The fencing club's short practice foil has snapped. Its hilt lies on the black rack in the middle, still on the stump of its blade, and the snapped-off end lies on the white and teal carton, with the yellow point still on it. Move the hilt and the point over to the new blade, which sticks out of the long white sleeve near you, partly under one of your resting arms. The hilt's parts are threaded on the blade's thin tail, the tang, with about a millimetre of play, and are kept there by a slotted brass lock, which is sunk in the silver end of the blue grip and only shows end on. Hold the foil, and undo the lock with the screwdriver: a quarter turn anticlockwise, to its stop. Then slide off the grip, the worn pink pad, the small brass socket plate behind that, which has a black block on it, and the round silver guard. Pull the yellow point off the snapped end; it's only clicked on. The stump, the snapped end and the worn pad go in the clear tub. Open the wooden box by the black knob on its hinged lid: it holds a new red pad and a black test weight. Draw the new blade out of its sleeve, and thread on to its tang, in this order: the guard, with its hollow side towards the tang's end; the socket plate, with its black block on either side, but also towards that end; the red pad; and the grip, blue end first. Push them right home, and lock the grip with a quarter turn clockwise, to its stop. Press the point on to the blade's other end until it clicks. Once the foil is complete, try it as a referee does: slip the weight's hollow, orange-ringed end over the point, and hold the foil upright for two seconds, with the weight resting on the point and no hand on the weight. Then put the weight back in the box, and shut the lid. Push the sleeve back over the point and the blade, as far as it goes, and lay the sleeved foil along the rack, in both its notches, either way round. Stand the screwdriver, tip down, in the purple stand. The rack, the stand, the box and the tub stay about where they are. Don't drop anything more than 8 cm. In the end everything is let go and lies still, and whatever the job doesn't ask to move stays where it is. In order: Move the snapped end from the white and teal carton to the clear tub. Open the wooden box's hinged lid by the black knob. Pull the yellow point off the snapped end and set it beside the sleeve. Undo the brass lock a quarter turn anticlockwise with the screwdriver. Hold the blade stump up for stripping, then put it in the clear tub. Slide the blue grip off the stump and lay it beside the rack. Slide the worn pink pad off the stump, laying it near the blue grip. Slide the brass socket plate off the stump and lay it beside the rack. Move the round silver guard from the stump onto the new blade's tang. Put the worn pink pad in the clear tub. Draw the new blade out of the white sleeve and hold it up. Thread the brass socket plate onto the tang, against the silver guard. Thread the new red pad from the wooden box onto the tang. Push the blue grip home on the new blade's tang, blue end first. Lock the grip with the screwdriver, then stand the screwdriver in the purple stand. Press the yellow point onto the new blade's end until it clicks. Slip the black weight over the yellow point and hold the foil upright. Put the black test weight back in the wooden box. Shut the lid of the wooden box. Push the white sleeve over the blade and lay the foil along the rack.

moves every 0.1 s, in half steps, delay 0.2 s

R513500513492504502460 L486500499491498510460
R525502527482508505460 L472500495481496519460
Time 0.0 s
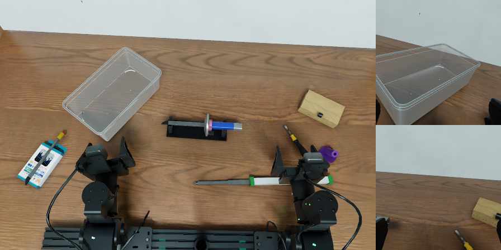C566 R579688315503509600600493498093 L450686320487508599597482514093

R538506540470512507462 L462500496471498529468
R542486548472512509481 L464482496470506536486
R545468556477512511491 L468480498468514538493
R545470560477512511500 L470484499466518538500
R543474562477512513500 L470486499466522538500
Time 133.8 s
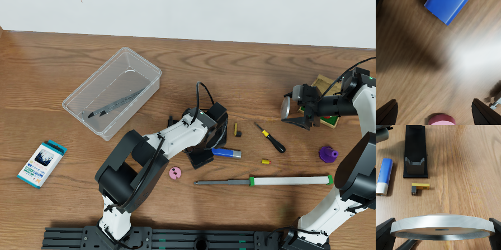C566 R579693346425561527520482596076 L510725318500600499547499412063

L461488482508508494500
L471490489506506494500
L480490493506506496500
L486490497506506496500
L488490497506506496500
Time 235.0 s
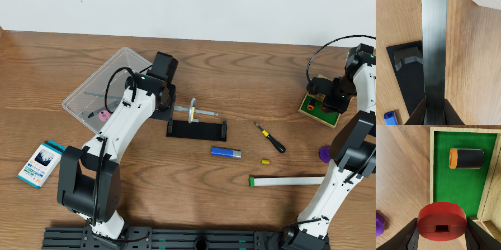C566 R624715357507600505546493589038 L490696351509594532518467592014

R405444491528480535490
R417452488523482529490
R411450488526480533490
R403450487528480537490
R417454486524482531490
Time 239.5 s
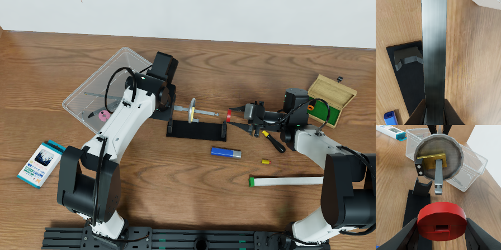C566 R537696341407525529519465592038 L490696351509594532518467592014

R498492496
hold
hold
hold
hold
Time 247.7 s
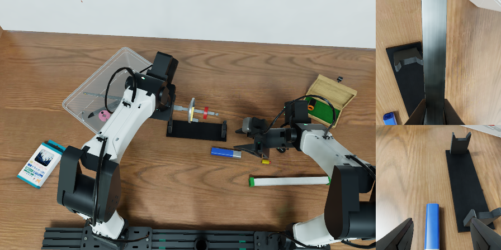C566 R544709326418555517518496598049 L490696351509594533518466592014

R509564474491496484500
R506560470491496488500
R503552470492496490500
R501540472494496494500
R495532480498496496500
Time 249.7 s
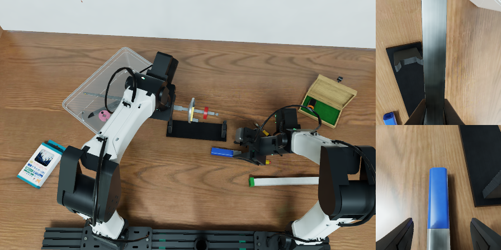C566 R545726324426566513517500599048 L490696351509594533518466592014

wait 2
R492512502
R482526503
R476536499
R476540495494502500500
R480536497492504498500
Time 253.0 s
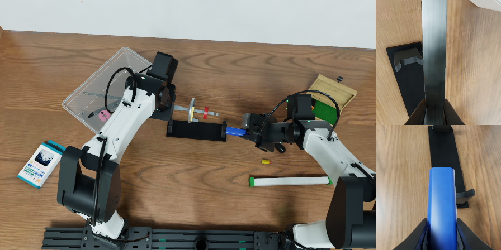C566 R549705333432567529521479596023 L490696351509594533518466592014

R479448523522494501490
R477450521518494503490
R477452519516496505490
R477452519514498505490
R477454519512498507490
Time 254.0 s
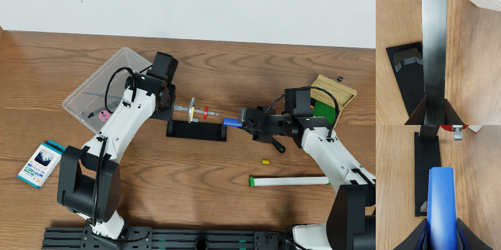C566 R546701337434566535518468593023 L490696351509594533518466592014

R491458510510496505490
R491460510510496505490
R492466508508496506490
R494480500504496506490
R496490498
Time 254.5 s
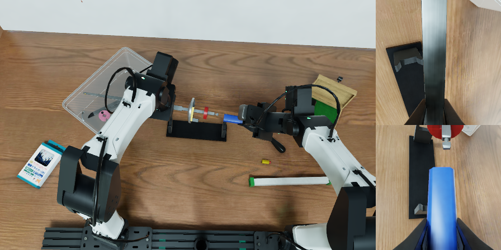C566 R546697339434565538518465592023 L490696351509594533518466592014

R498496498
hold
hold
hold
hold
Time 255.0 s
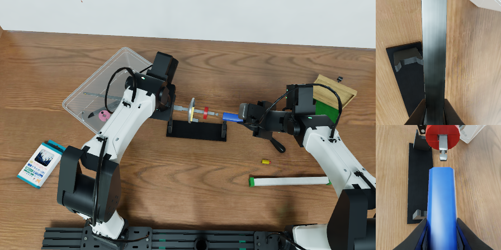C566 R545695339431562537518464592023 L490696351509594533518466592014

R496502502
R490502504
R486502507
R484502509
R484504509
R484508509
R490510508498504498490
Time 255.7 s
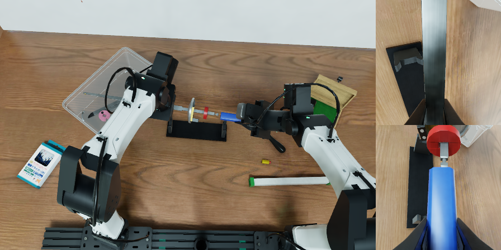C566 R543695339430562537516464592023 L490696351509594533518466592014

R498512508498506496490
R498512506498504496490
R498512506
R498512504
R498510506
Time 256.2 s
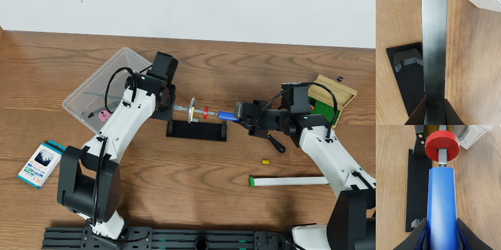C566 R541694339430561537517463592023 L490696351508594533518466592014

R498510504
R498510502
R500508502
R500508500
R502508500
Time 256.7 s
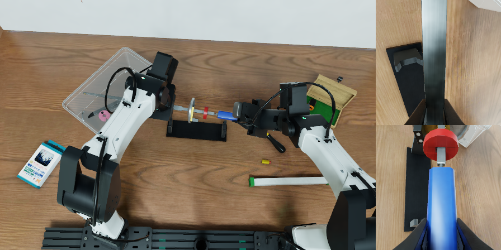C566 R541695340432562538517463591023 L490696351508594533518466592014

R502506500
hold
hold
hold
hold
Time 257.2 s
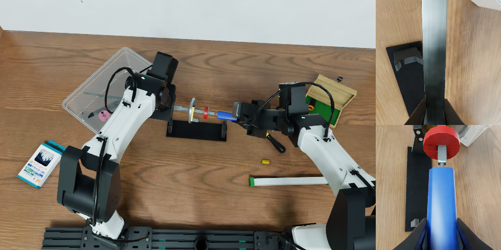C566 R541695340432563538517464592023 L490696351509594532518466592014

R498500500
R494500500
R494500500
R496502500
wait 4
R492502500
R486502501
R488502501
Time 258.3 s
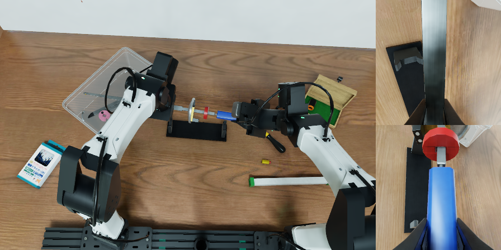C566 R540695340432562538517463591023 L490696351509594532518466592014

R490500502
R488500505
R490500502
R494500502
hold
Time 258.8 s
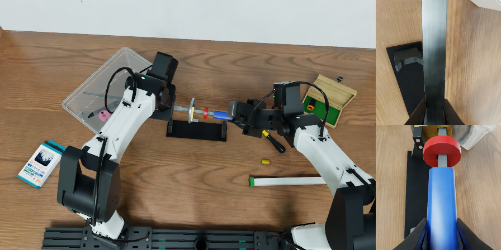C566 R538696341431562537517464592023 L490696351509594532518467592014

hold
hold
R488500505500500500508
R478500507
R470500507
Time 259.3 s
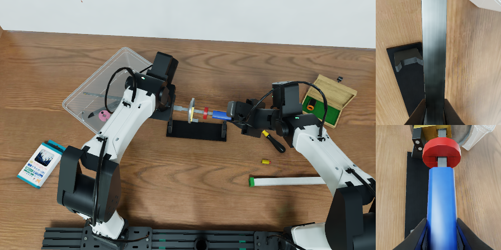C566 R537696341431562537517464592023 L490696351508594532518467592014

R468502508
R466502510
R464502510
R464502510
R464502510
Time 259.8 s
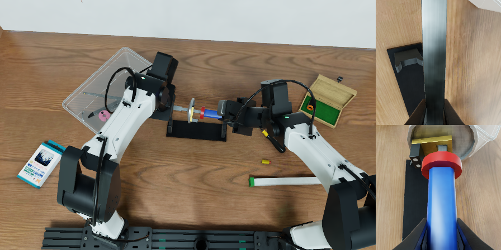C566 R530696342431562537516463592023 L489696351508594532518467592014

R476500507 L504498500
R480500507 L504498500
R480500507 L504498500
R480500507 L504498500
R484500505 L504498500
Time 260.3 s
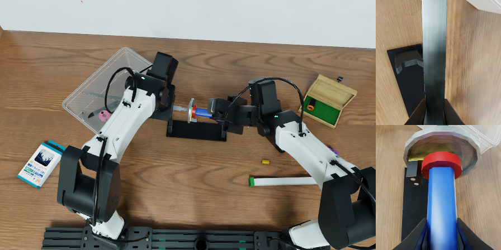C566 R524696343431563537517464592023 L489696351507594533518467592014

R484500505 L504498500
R482502507 L504498500
R480502507 L504498500
R482502505500498500500 L504498500
R490502504 L504498500
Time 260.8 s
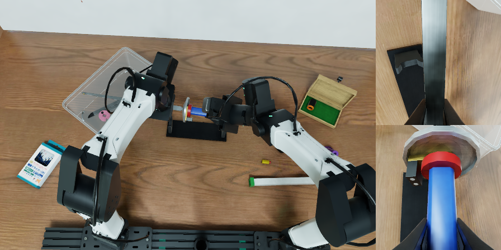C566 R521697344432563537517464592023 L489696351507594533518467593014

R494502502 L504498500
R496502502 L506498500
R496502502 L506498500
R496500502 L506498500
L506498500
L506498500
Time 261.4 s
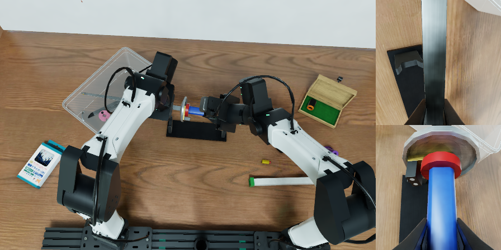C566 R519697345431563537517464592023 L489696351507594533517467593014

L506498498
L506498498
L506498498
L506498498
L506500498
L506498498
R498500498500500500521 L506498498
R498500498500500500521 L506500498
R504500500500502500512 L496498502
R508498502 L473500511504492510490
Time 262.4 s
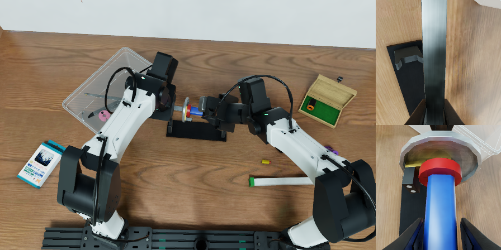C566 R518697345431563536516464592038 L492696350511594531519467593014

R508498502 L475500511504492508490
R508498502 L476500509504492508490
R520472495 L478500507502494508490
R531446486504504502500 L482500507502494508490
R551438473504506504500 L484500505502496506490
R564432465504508506500 L488500505
R566456455498506506500 L492500502
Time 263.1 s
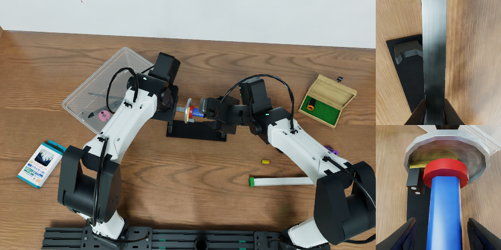C566 R521696343432564536517467593044 L492696350511594531519467592014

R568500455494508508500
R572532460490508508500
R576548462489510511500
R553532469494506508500
R550528467497504510500
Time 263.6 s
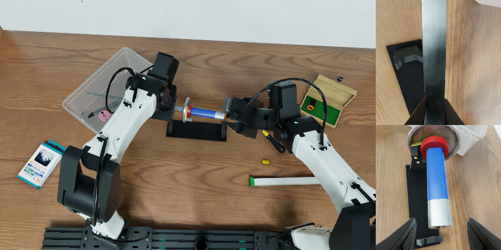C566 R535690339433562542528469591044 L491696351509594532519467592014

R557528469497506512500
R570538466495510512500
R547528470497504510500
R545528470497504510508
R551532469495504512508
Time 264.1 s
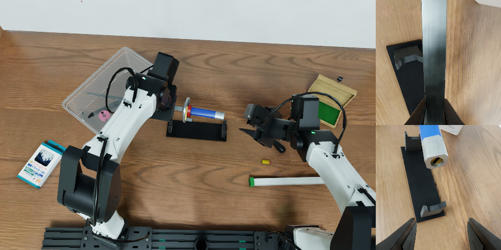C566 R549697336434560546539475589044 L491696351509594532519467592014

R562544465493508514500
R544538468493504512500
R544542466493504512500
R552546465493506514500
R564554461489510517500
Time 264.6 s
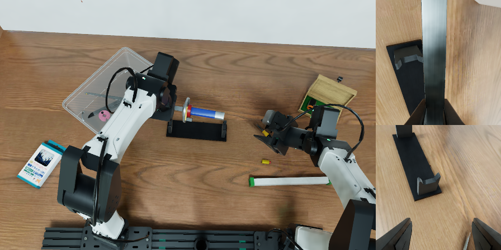C566 R561702333435557550548480585051 L491696351509594532519467592014

R538542464491504512500
R539532472497502512500
R549528476499504512500
R567534479499508514500
R545520486502504510500
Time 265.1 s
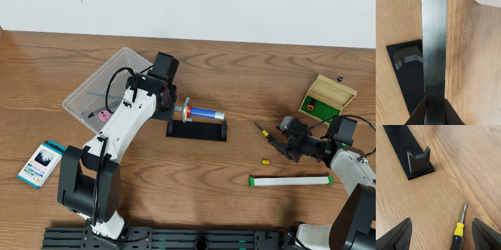C566 R574709330437556554557487581051 L491696351509594532519467592014

R546514490504504510500
R554516489504506510500
R567526487503510512500
R547518488504506508500
R534522498506504506500
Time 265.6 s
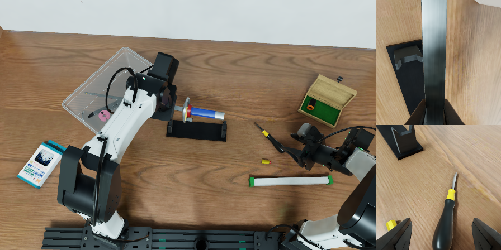C566 R587715327438554557565496576051 L491696351509594532519467592014

R524526505506504508500
R522534505502504510500
R518528505502504508500
R506518508504502506500
R495512510504500504500
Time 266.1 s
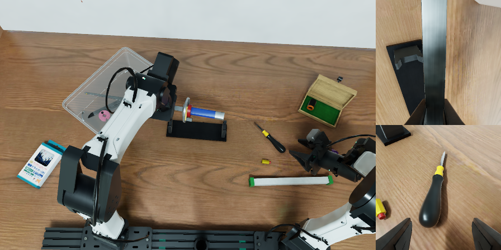C566 R594723326439552559569500572051 L491696351509594532519467592014

R486510509502500506500
R480510503498500510500
R472514499495498512500
R468516496495498512500
R470518495495498512500
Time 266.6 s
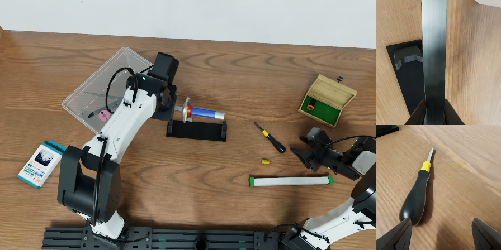C566 R596725330441552562570494571051 L491696351509594532519467592014

R471514489495498512500
R471514483493498512500
R473510483495498512500
R475510483495498510500
R475510483495498510500
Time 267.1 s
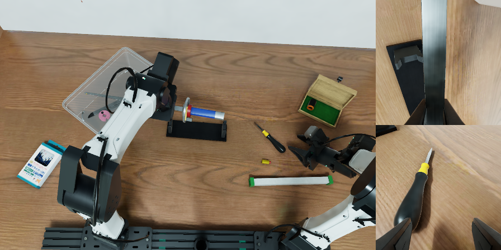C566 R595726331441552562570494571051 L491696351509594532519467592014

R475510481495498510500
R481506487497498510500
R490502493498500506500
R494500496
R496500498
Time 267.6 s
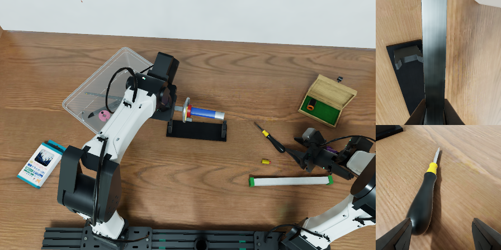C566 R592727330439551561570498572051 L491696351509594532519467592014

hold
hold
hold
R492494500500508496500
R480492499500518492500
R470496494492524494500
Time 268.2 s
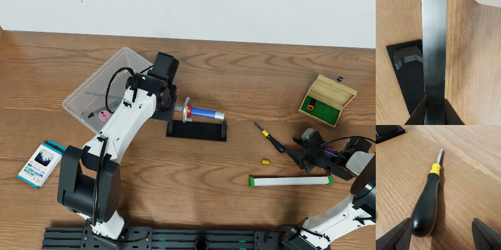C566 R592728329438550561570499572051 L491696351509594532519467592014

R470504492482532497500
R486510493480528501500
R502510494480522503500
R516504503488514499500
R516498505496510494500
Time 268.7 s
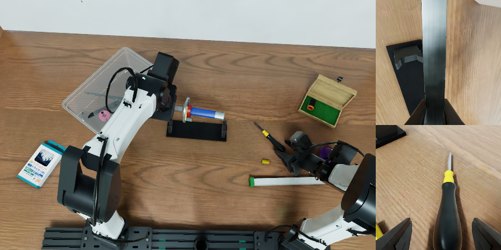C566 R584728328446552566576498564051 L491696351509594532519467592014

R509512512496506494500
R499528516496504496500
R491538518496504496500
R487548515490504500500
R489538513492504500500
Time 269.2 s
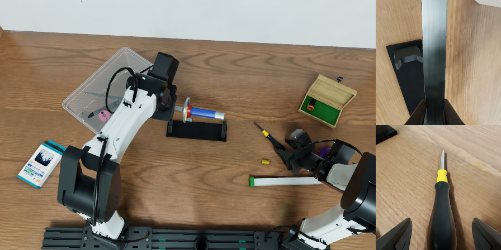C566 R584730330449553567579498562051 L491696351509594532519467592014

R495528514494506498500
R500518510496506498500
R502516502494504498500
R504514498494504498500
R504514498
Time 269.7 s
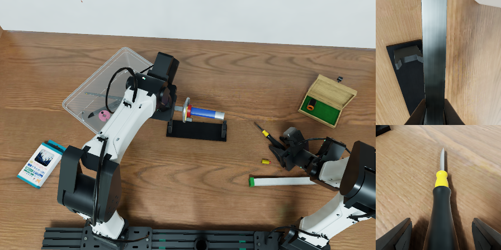C566 R582734333449554567579498561051 L491696351509594532519467592014

R504512498
R504512498
R502510498496502498460
R502510498498500498460
R504510498498502498480
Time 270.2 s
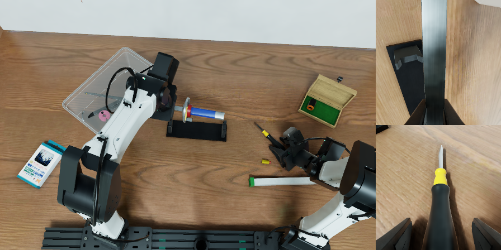C566 R582734333450554567579499561041 L491696351509594532519467592014

R504508498498502498488
R504508498496502498488
R504508498496502498488
R504508498
R504508498
R508478506502502498490 L502500492512500497490
R511448513506502496490 L505502486524502495490
R513448515508502494490 L503504478518502497490
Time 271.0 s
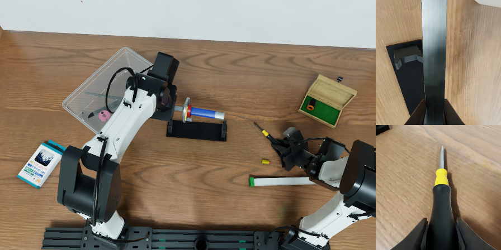C566 R582734333449554567579499561025 L491696351510594533519466592014

R511424521514498491490 L497506476516500499490
R505398522518492493490 L499510488522498499490
R503376528526488493490 L499512488522498499490
R498368538537474488490 L497510484528496499490
R486372533539462486490 L497508488534496496490
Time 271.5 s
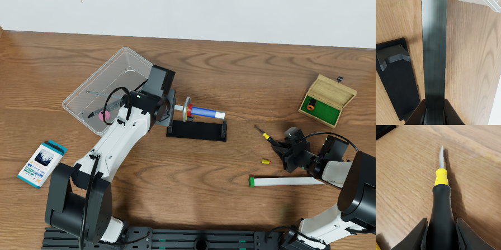C566 R581729330450560562580505559025 L491695351515586549517449584014

R475380529545452486490 L494506494536494496490
R469378530551446485490 L490504502534492496490
R467386528551444487490 L490508500520492499490
R465392524552444489490 L492512492506494502490
R465392526554444489490 L496510492
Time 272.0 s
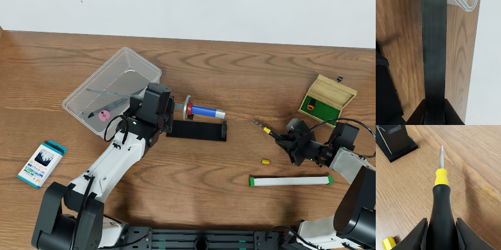C566 R579717331441560554567498574025 L491694353518569570512428568014

R465394524554444489490 L500504494
R465396526554444491490 L500504494
R467398524552444491490 L500504494
R459406526552454493490 L500504496
R457414530550464496490
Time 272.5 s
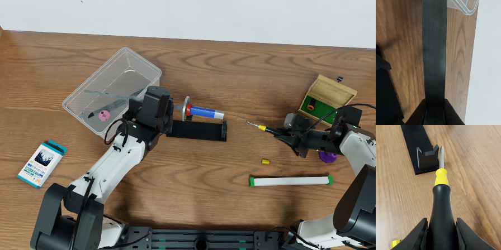C566 R574705331429558540540485591025 L490695352517569571512427568014

R455424524540474500490
R463426520534480504490
R467438518526488507490
R471444517522492509490
R471448515518494509490
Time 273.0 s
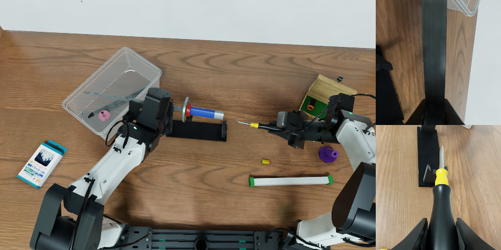C566 R568700333425557534520471594025 L490696352516568571511427567014

R473452513517496511490
R474456509515498511490
R474460507513498511490
R474462501509498512490
R478460499509498512490
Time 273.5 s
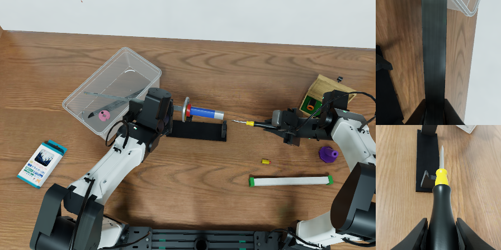C566 R565699335425557533517468593025 L490696352516568571511427567014

R482460501511498511490
R486460501513498511490
R486460501513498511490
R486460501513498511490
R486458501513498511490
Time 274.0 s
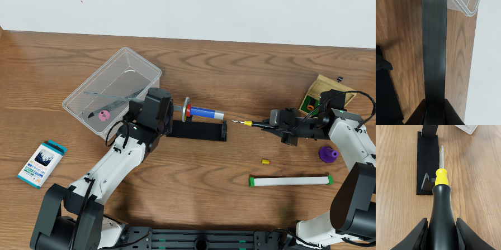C566 R563700335424557533518470594025 L490696352516568571511427567014

R486462499510498509490
R488470499508498508490
R494484498504498506490
R498494500
hold
